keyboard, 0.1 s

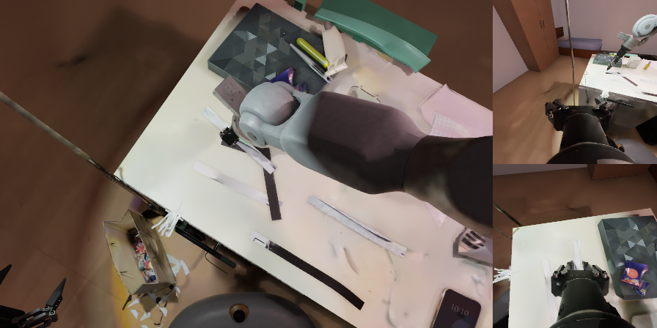R -35 858 285, -25 94 24, 67 -1 74, 31. L -372 734 -23, 17 60 78, 97 1 -22, 102. Camera 890, 0 97 23, 100 0 0

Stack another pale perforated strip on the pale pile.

R> f1 w1 x1
